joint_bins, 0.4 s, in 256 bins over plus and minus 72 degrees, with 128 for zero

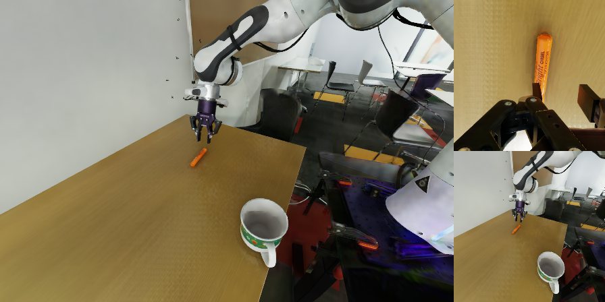R joints -31 54 14 -79 10 124 -114, 677 -182 82, 2 35 -94, -100 9 2, 40. Camera 422 396 480, 20 -78 -59, -96 -27 3

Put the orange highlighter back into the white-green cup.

130 135 128 130 128 133 128 120
